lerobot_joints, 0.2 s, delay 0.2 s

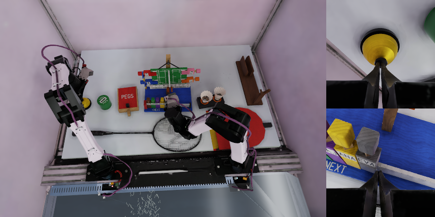R joints 56 112 43 40 40 14, 323 -7 30, 91 20 -36, 24 -97 7, 0. L joints 23 129 112 -70 8 50, 393 473 66, 11 -11 -99, -48 -88 5, 0. Camera -184 38 978, 47 -1 -88, -4 -100 -2
{"right_j1.pos": 56.0, "right_j2.pos": 112.2, "right_j3.pos": 42.5, "right_j4.pos": 40.5, "right_j5.pos": 40.1, "right_j6.pos": 14.3, "right_grip.pos": 0, "left_j1.pos": 22.5, "left_j2.pos": 129.1, "left_j3.pos": 111.5, "left_j4.pos": -69.9, "left_j5.pos": 7.9, "left_j6.pos": 49.8, "left_grip.pos": 0}

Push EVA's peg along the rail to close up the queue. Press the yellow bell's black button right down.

{"right_j1.pos": 56.0, "right_j2.pos": 109.7, "right_j3.pos": 40.1, "right_j4.pos": 41.7, "right_j5.pos": 40.0, "right_j6.pos": 16.0, "right_grip.pos": 0, "left_j1.pos": 22.6, "left_j2.pos": 129.9, "left_j3.pos": 111.5, "left_j4.pos": -69.8, "left_j5.pos": 7.8, "left_j6.pos": 49.9, "left_grip.pos": 0}
